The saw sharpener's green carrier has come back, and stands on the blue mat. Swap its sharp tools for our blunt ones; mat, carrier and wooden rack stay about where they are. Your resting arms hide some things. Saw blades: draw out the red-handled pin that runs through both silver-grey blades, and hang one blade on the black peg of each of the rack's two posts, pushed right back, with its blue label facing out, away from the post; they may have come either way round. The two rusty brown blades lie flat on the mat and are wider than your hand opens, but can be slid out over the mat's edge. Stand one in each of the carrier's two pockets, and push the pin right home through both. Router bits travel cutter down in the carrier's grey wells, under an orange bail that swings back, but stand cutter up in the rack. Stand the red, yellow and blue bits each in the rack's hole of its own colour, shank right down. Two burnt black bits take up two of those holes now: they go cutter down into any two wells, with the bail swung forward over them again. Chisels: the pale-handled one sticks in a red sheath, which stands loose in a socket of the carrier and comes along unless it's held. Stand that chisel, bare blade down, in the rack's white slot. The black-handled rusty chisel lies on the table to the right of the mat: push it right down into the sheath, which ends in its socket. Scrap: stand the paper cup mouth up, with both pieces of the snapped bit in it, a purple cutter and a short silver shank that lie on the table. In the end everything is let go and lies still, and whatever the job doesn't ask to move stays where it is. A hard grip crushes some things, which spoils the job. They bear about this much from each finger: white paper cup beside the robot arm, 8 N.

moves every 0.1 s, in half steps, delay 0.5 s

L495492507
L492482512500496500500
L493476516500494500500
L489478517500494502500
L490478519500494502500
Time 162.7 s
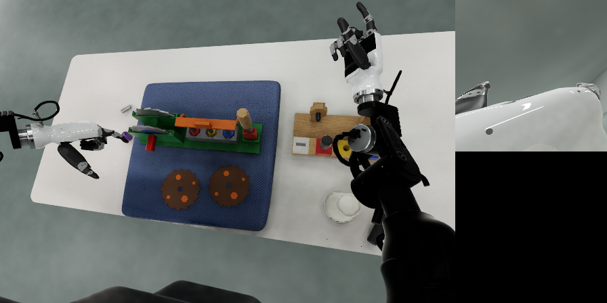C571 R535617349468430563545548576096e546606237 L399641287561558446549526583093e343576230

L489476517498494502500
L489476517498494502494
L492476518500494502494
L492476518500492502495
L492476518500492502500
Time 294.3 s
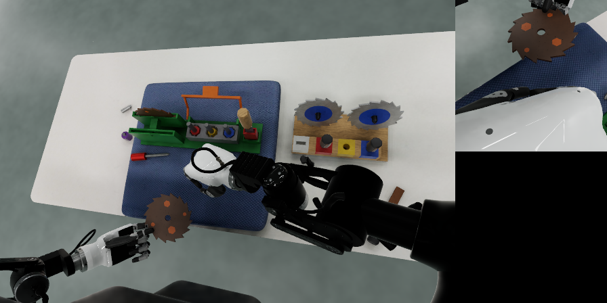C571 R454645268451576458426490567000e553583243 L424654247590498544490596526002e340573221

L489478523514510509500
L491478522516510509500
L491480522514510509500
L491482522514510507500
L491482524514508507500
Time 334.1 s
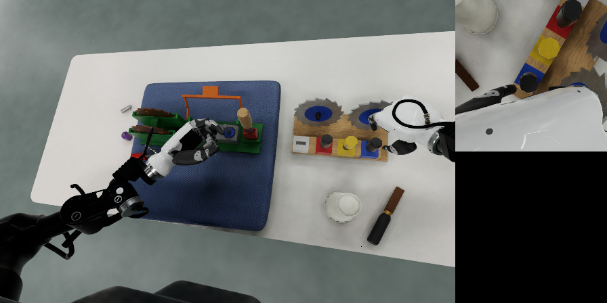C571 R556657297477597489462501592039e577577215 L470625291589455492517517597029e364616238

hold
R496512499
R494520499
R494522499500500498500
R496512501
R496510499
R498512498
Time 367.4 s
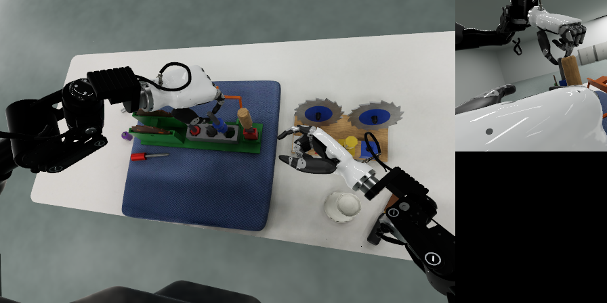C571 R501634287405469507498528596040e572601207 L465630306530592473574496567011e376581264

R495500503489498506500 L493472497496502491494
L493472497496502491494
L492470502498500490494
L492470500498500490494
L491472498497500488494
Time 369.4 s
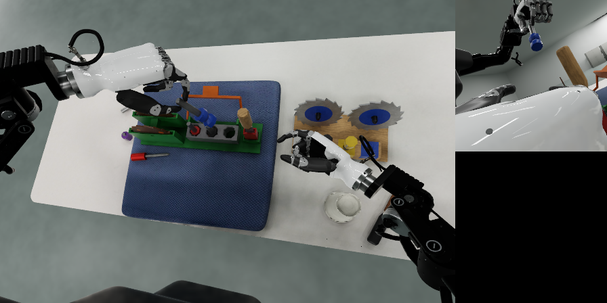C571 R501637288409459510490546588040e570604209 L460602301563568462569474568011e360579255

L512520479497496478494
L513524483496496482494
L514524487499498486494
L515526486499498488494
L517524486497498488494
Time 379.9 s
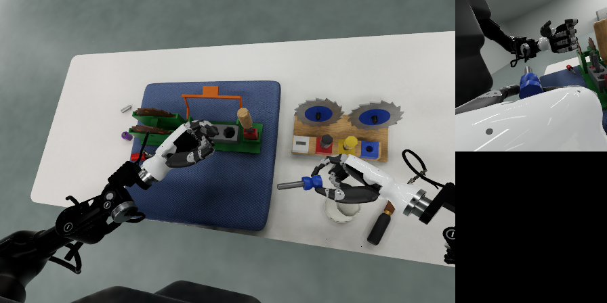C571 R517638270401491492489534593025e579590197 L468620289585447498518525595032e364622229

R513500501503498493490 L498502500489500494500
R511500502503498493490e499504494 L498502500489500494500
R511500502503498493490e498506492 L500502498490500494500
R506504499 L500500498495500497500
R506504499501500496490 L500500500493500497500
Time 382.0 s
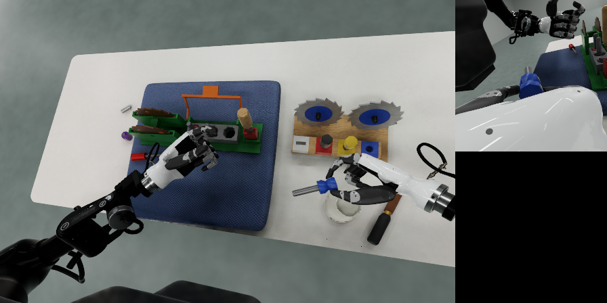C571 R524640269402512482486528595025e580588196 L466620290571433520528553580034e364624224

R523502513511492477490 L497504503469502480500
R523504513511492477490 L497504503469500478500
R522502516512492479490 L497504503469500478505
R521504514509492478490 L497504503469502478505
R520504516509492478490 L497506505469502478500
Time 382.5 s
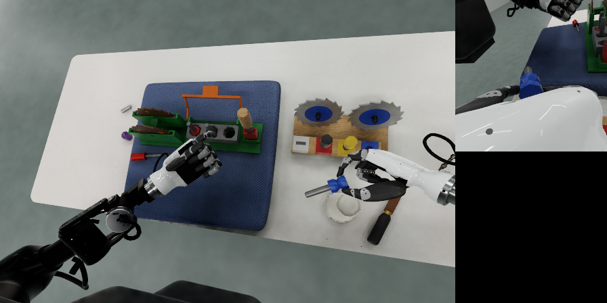C571 R530642270408531477483522596025e580585197 L465621291560429538540567563036e366626221

R520504516511492477490 L497506505469500478500
R518504517512492479490 L497506505469500478500
R518504517512492479490 L497506505469500478500
R518504519509494478490 L497506505469500480505
R516504519509494478490 L497506505471500478505
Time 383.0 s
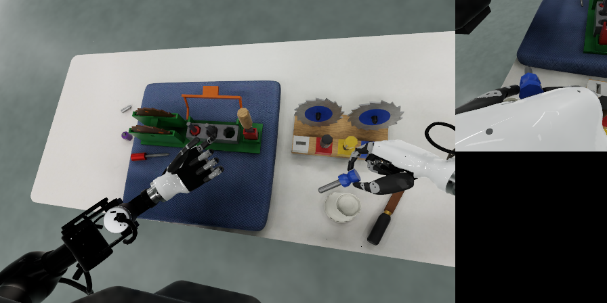C571 R536643274418552474480517596025e581583199 L464622292546432558555573542038e367628217

R516504517512492479490 L497508507471500478500
R516504517512492479490 L497510507469500478500
R516504519510494479490 L499510506469500478500
R514504519510494479490 L499508506469498478500
R514506519510494479490 L500508508469498478500
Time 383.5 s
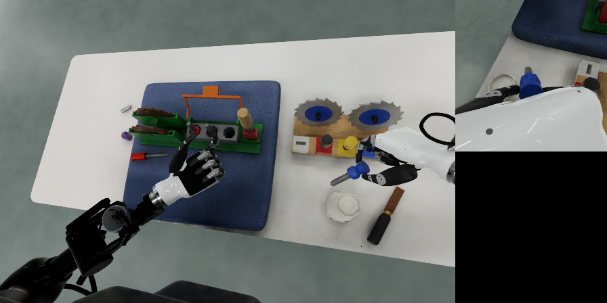C571 R541645278432569475477512596025e581581201 L463624294533444576569569521039e370630214

R512506518512492479490 L500510508469498478500
R510506518512492479490 L500510508469498478500
R510506518510494479490 L498510509469498478500
R510506520510494479490 L500512508469498478500
R510506520510494481490 L499512506471498480500
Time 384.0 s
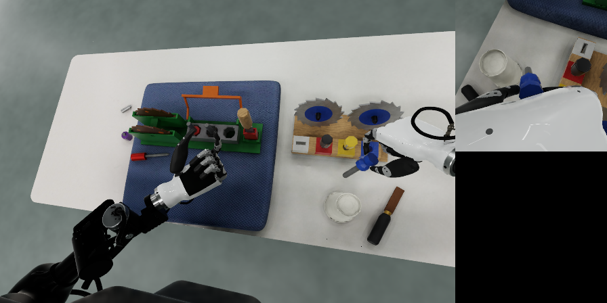C571 R545646283449583478473508596025e580580203 L462626296522462590582556504040e373633211

R503504512506496489490 L500506502483498489500
R502504510506496489490 L501506504483498489500e501500504
R507506513507496486490 L501510506477498487500e502500508
R505506513508496488490 L499508506481498490500
R504504511508496488490 L501506504483498489500
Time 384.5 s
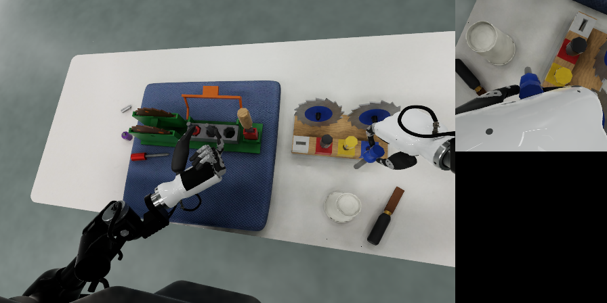C571 R549648287467593484469505595025e580580205 L462629298515486598592538492040e377635208

R504504511506496489490 L501506504483498489500
R504504511506498489490 L501506504483498489500
R502504510506498490490 L503506503486498491500e494498511
R502504508505496493490 L502506502486498493500e491496514
R502504508503498493490 L497504505489498494500
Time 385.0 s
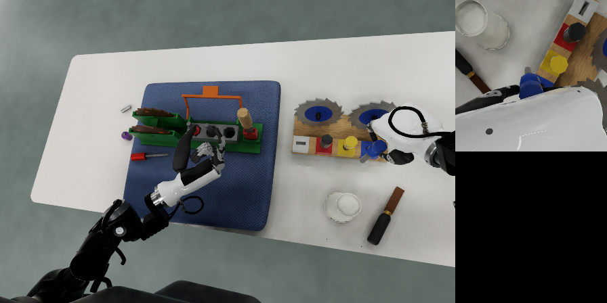C571 R551650290478597489466503594025e580581206 L462631299512502599596525488040e379635208

R504502507505498493490 L499504504490498494500
R504502507505498493490 L500504502490500494500
R501504506503498493490 L502506502490500494500e494498511
R501504506503498493490 L500506502491498496500e491496514
R499500504 L499504504
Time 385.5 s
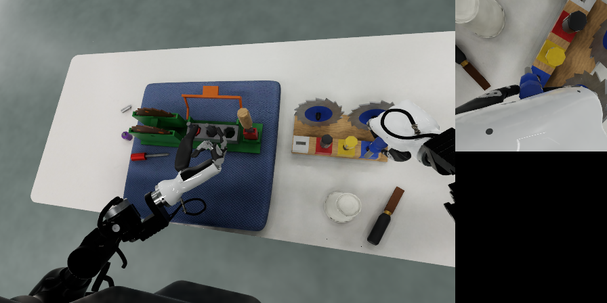C571 R553651292487599493464502593025e579582207 L462633300511515598598514487040e380636209

R501500504503498495490 L500502502495500497500
R501502506503498495490 L500504502491500496500
R502504508503498495490 L500506502489498496500
R502502508505498493490 L502502502490498494500
R504502507505500493490 L502502502490498494500e491496514
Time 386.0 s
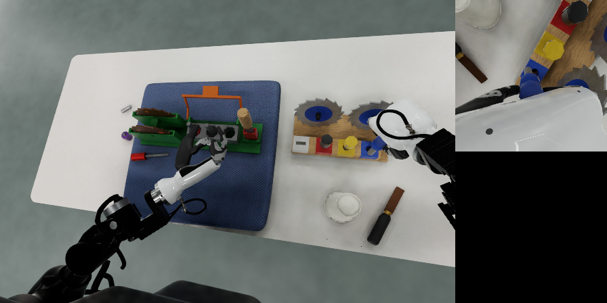C571 R554652294493600495463502593025e579582207 L462634300510523597599508488040e380636210

R501502506503498493490 L500506502490500494500e487494517
R501504504503498495490 L497502505493500497500
R499500504 L498504502
hold
hold
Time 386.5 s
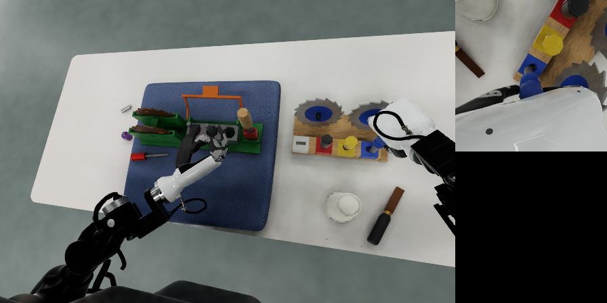C571 R555653295498600498462501593025e579583208 L462635301510531595599502488040e381636210

hold
R495508497501500504490
R493514495504500507490
R495512497501500506490
R500508498
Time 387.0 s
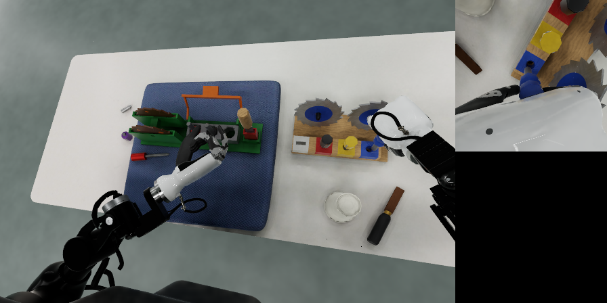C571 R555653296500600500462500592025e579583208 L462635301511535593599499489040e380635212

R500510502
R502510500
R502512500
R502514500
R502512498
R501508496
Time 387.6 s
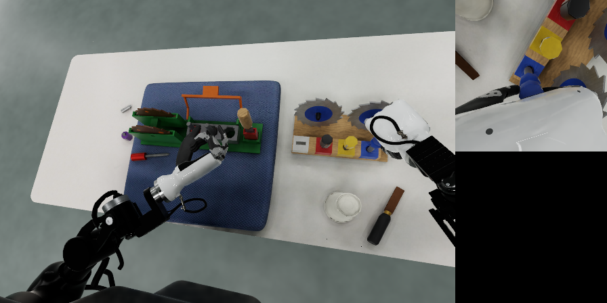C571 R554655296497600501461498592025e579584207 L462635301511534593599499489040e380635212

R501506496
R501506496
R501504496e501492504
R502504498e501492504
R504500499
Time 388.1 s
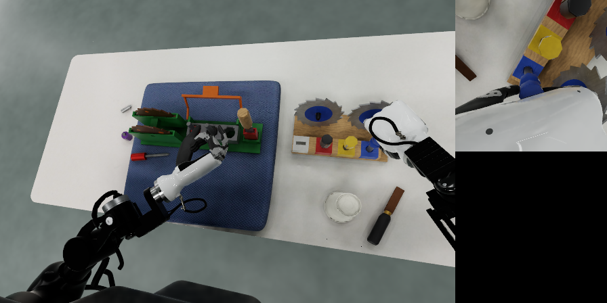C571 R554657296497600502461497592025e578585208 L462635301511534593599499489040e380635212

hold
hold
R502510500
R502518500
R502522500
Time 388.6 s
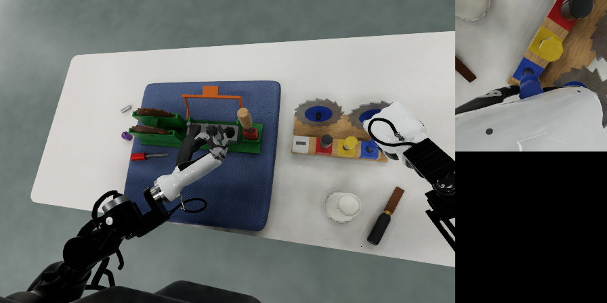C571 R554658296497600501461498592025e578585208 L462635301511534593599499489040e380635212

R500514498
R500512498
R500516498
R498518498
R498518498
R498516498
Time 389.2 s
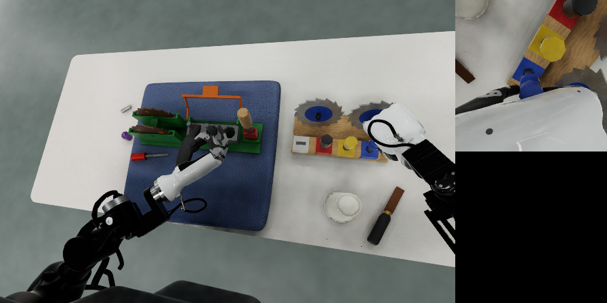C571 R554660296497600501462498592025e578586209 L462635301511535593599499489040e380635212

R500510498e499494506
R500506498e501492506
R500500500
hold
hold
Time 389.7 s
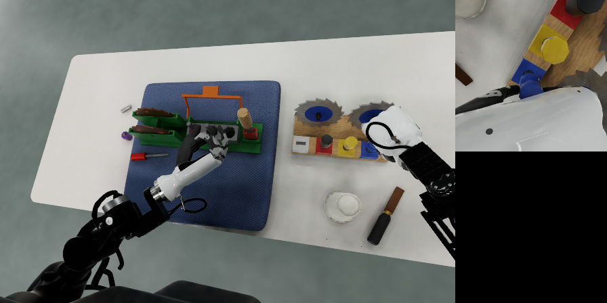C571 R554663296497600501462498592025e578587209 L462635301511535593599499489040e380635212

R500500500500500500525 L505504497
R500500500500500500525 L511510494
R500500500500500500515 L510512490
R499496504502500502505 L510512488
R499494504 L510512488e493498506
R500492502 L510512490e491496508
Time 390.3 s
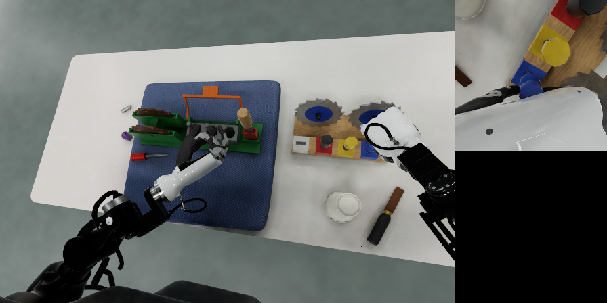C571 R554664296497600501461498592025e577587210 L462635301511534593599500489040e380635212

R500484500 L505510493
R498478500 L508510490
R497472503 L512514487
R497468503 L514516487
R498468502 L514516487e499498506
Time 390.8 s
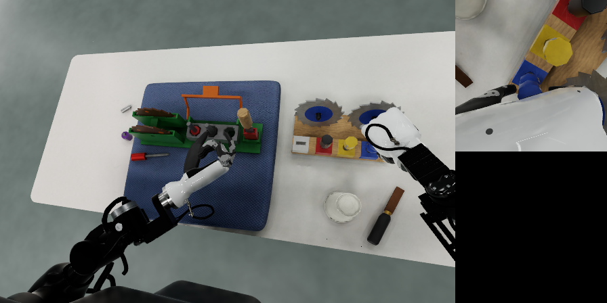C571 R555664295497600501462498592039e578586209 L466638298511535593599499488040e381636211

R493472504499502506500 L514514489e496498511
R484474503496502511500 L507512494
R478474505497502513500 L509512494
R479476507499502513500 L510514492
R479478507498502511500 L512514491
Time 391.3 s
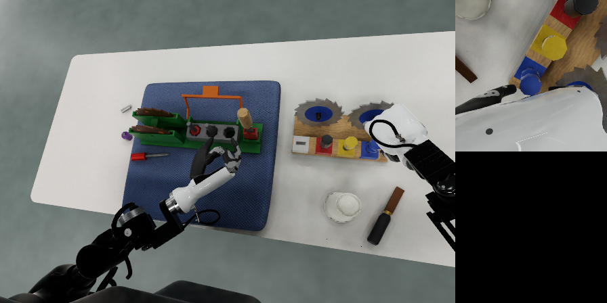C571 R555658295497600501462498592039e578583209 L469642295511535593599499488040e381636211

R477480507498502511500 L511514494e501498512
R475480507498502511500 L511514496e499498516
R473482506498502511500 L508512500
R469484507498500509500 L510514498
R469484509498500509500 L512512499
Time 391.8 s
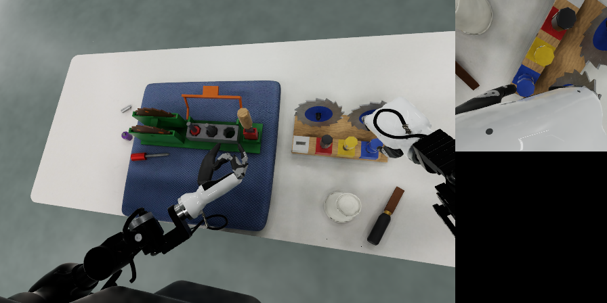C571 R551653296487599498465498594039e579582209 L472645292511534593599500488040e382636212

R469484509500500510500 L513514501
R471484508500502508500 L513514501e504498520
R471486506498502509500e497494513 L513514503e503498524
R467484507500500508500e497494513 L508510510
R471486508499500506500 L508512510
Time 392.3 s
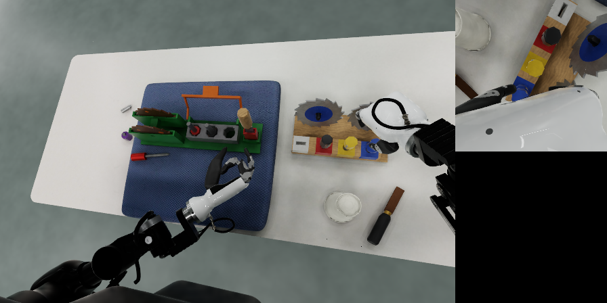C571 R546649297479598495467498595039e578581210 L475649291511535593599500489040e383636213

R469488507498500509500 L510512508
R469486509500502508500 L510512510
R473488508500502508500 L511512512e505496525
R468488505498500509500 L509510514e502494530
R469488507498500509500 L502506520
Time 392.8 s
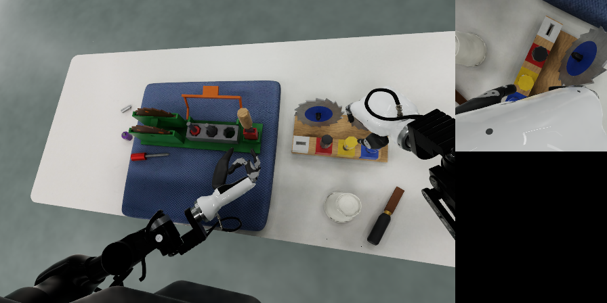C571 R539645298472596494470497595039e578581213 L478653292511535593599500489040e385636217

R469486509500500508500 L504510518
R471488508500502508500 L506510517
R469488507499502506500 L506508517
R469488507499500506500 L506506517e504492528
R467488507500500508500 L503502512e498492527
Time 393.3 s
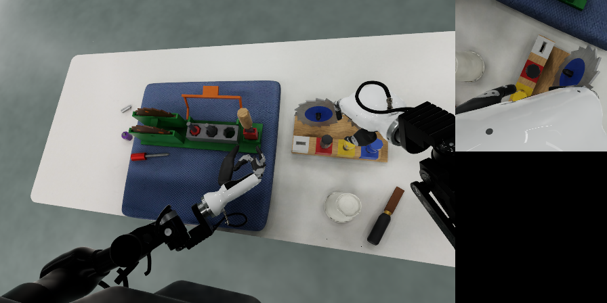C571 R533643299465593492471497596039e576582215 L481656295511535593599499489040e387636221

R469490507500502508500 L496496511
R469490507498502509500 L497500503
R466490505498500509500
R469490507500500508500
R471490506499502506500 Le493494516
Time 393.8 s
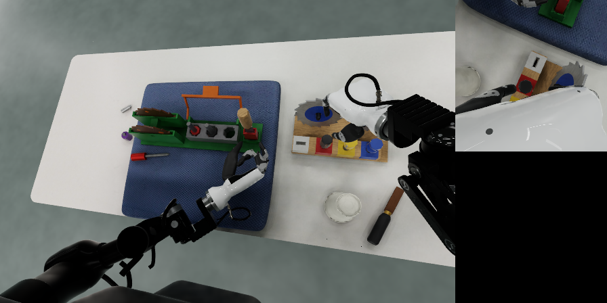C571 R526640301460591492473497596039e575583218 L482659298511535593599499488040e389635225

R471490506499502506500 Le494492518
R467490507500500508500 L497496507
R466490505498500509500
R469490507498502509500
R469490507500502508500
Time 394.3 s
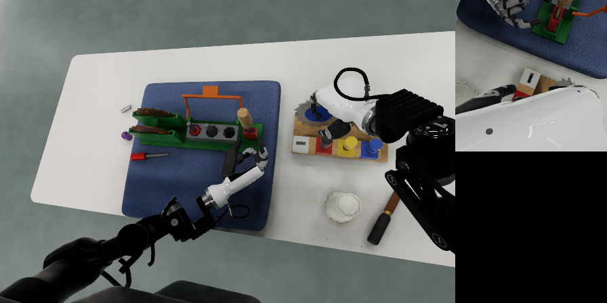C571 R520638302453588491475497597039e573585220 L482659298511535593599499489040e389635226

R469492507500500508500
R469492507500500508500 Le495492515
R469492507498502509500 Le494492518
R469492507498502509500 L497496505
R468492505500502508500
